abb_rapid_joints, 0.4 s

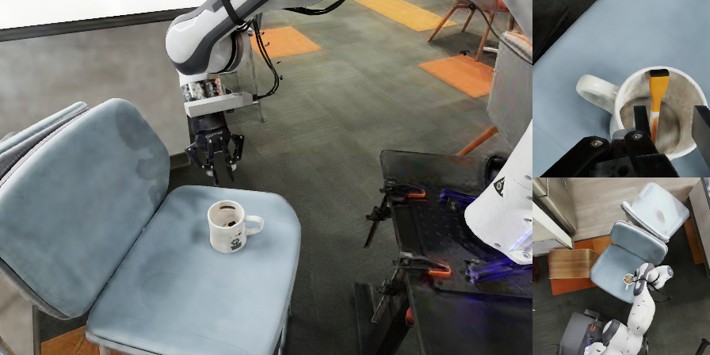R joints -19 51 4 -84 22 107 31, 593 -71 190, -30 51 -81, 87 50 -1, 34. Camera 467 521 750, 3 -74 -68, -100 -9 4
MoveAbsJ [-19.2,50.7,3.5,-84.4,21.9,106.9,31.3], vmax, fine, tool0;
g_MoveTo 33.6;

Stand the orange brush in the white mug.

MoveAbsJ [-19.6,51.5,4.3,-83.1,21.2,106.7,31.5], vmax, fine, tool0;
g_MoveTo 34.2;
